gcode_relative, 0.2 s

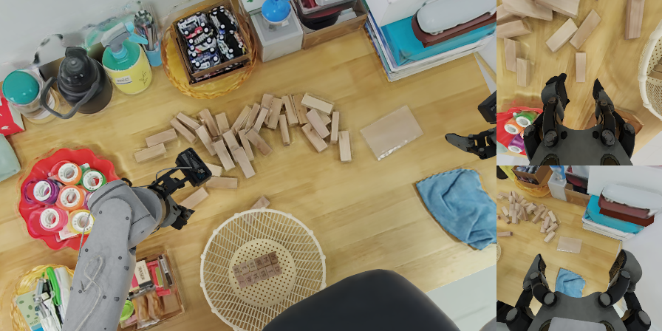R 350 -453 228, 80 21 -56, 26 -96 2, 121. L 445 93 62, 10 -36 -93, -97 -26 -1, 44. Camera 209 49 1275, 20 -9 -98, -41 -91 0

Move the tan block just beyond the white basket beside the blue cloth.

T2 G91 G1 X2.4 Y-10.8 Z-24.3 A-0.1 B0.5 C-1.5 S42.7
